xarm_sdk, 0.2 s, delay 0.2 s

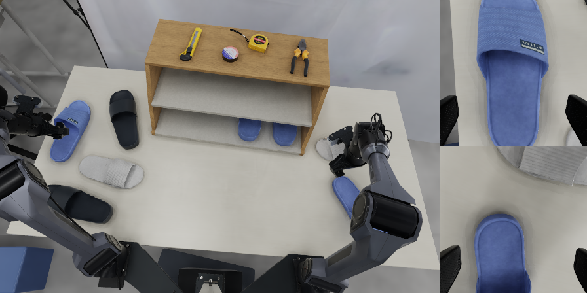R 332 -429 106, -3 -27 -96, 47 -85 22, 99. L 374 581 108, 40 -2 -92, -7 -100 -1, 98. Camera 2 -4 893, 42 1 -91, 8 -100 3
right.set_servo_cartesian([332.3, -429.0, 106.4, 167.1, 8.9, 27.1])
right.set_gripper_position(843)
left.set_servo_cartesian([374.0, 580.9, 108.4, -179.3, -23.5, -4.5])
left.set_gripper_position(840)

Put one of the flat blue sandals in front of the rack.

right.set_servo_cartesian([322.8, -429.3, 105.8, 168.3, 11.2, 26.9])
right.set_gripper_position(850)
left.set_servo_cartesian([377.9, 577.5, 111.5, -179.3, -24.2, -5.0])
left.set_gripper_position(847)
